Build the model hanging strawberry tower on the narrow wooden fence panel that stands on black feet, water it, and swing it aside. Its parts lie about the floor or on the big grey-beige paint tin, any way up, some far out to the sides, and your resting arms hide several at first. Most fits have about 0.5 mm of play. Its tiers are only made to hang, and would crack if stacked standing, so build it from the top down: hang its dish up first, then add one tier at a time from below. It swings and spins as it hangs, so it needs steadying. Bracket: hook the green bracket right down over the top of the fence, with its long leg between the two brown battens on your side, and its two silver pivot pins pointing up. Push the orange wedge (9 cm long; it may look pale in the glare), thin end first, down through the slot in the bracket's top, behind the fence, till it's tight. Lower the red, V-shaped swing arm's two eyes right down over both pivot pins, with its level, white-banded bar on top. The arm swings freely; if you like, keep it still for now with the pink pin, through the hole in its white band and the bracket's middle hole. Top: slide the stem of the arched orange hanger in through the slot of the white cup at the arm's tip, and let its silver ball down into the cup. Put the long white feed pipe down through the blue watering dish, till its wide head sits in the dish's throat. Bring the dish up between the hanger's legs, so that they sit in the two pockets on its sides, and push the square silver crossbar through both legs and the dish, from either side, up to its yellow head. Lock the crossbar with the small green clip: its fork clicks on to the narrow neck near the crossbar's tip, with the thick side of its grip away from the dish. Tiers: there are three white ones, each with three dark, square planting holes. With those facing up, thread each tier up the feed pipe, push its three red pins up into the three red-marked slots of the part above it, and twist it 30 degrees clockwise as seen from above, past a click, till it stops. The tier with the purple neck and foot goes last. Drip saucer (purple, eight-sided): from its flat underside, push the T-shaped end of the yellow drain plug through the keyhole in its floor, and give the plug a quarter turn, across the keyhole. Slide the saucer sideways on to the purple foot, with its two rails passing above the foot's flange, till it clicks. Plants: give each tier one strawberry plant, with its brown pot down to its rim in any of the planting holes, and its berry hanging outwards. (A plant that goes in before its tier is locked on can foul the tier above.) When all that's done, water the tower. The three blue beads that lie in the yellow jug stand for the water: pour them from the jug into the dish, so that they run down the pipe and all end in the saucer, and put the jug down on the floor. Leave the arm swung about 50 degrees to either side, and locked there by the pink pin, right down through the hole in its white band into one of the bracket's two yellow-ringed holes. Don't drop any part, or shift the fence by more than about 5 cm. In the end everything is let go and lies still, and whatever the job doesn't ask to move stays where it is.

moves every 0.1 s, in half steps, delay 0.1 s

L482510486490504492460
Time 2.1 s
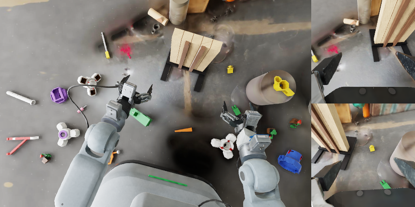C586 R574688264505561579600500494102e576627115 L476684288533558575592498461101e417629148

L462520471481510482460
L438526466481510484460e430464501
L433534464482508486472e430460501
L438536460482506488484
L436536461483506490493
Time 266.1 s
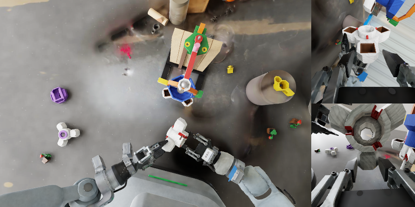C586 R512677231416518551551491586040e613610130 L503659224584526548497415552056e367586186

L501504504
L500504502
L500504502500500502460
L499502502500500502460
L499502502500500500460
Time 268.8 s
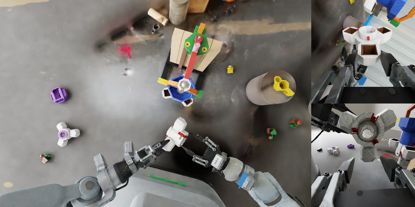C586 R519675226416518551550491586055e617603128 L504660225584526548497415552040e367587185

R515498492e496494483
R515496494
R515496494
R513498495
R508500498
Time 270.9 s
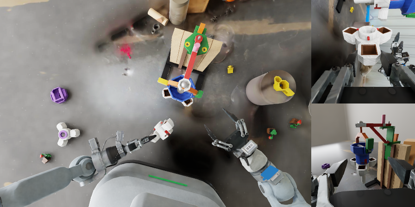C586 R540657250435500576576499565083e611606121 L490687229590520539520402505040e372598185

R457540527e435566504 L488552524535514514490e523538494
R456542524e435560504 L488550526535514514490e524538496
R457540525 L490548532534512512490
R457534532 L492546535534512512490
R452528537 L494544534533512514490
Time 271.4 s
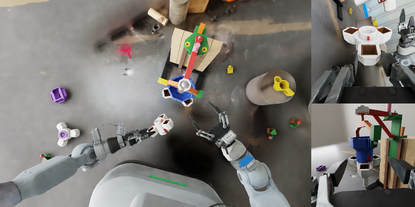C586 R529666257437499578578499563083e597620123 L488699234593520532529408472040e378607185

R472514526 L497540536533514514490
R492506508e477514500 L502536539535514514490
R502504501e482506492 L505534542534514512490
R502504501 L505532542534514512490
L506528546535514514490
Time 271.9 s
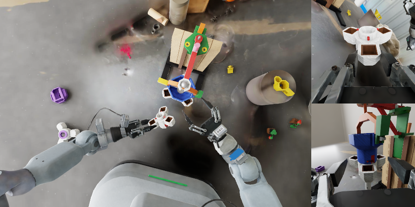C586 R524668261437498578578500563083e591626125 L489708241594522525533426442040e383615191

L506524548535514514490
L511520551534514512490
L514518554534512512490
Re483506492 L517514558534512512490
Re481506490 L519508557534514512490
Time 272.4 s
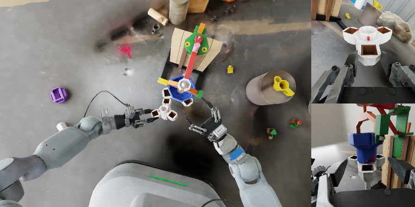C586 R524668261437499578578499563083e591626125 L492714252595526519530452418040e389619198

L522504561534514512490
L524500562534514512490e522514523
L525494556532512510490e519512518
L522488552525508508490
L519490541520506507490
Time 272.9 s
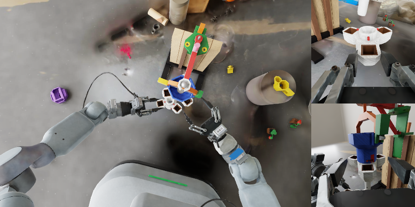C586 R524668261437499578578500563083e588627124 L497715264594531515522480404040e394622205

Re486504493 L515490527513504503490
Re483504492 L517490516511504501490
L516492514511504503490
L516488514511504501490
L518488512511504501490e508506498
